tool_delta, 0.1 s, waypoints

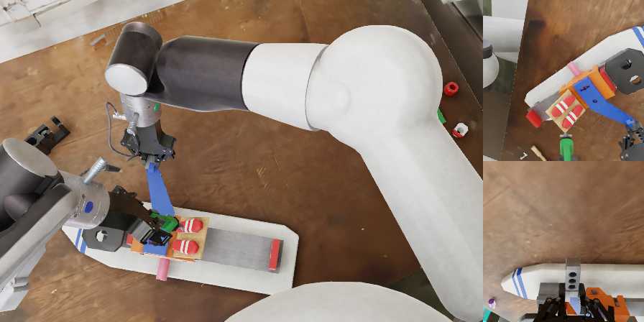R -160 864 258, -5 97 -26, 99 1 -17, 16. L -124 710 122, 39 92 3, -65 25 72, 9. Camera 979, 0 96 28, 100 0 0

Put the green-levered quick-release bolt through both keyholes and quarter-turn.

R500500499499500501484 L507501501492496486491
